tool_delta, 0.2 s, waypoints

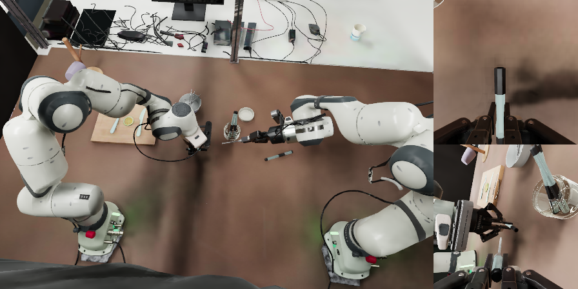R 134 1001 497, -89 45 6, 45 87 19, 14. L -97 1136 513, 9 100 0, -7 0 -100, 12. Camera 1168, 1 90 43, 100 -1 0

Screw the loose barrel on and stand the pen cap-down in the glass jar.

R500500500500500500486 L523502475500516500488
